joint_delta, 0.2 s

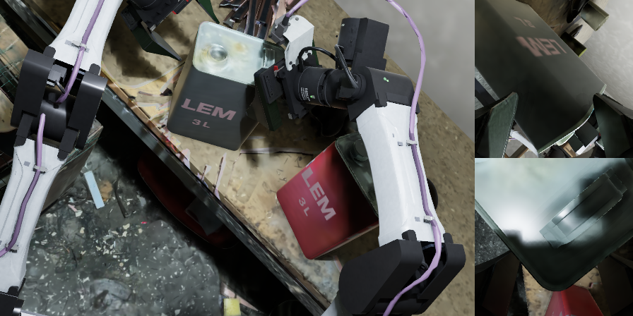R joints 13 112 109 -55 -24 -37, 445 -76 198, 38 50 -78, 82 -56 4, 86. L joints 0 147 154 -77 49 -53, 512 79 194, 22 -76 -61, 59 -40 70, 86. Camera -70 177 870, 47 -27 -84, 17 -90 39

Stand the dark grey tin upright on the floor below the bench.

R504510521479514496501 L496508507487488492501
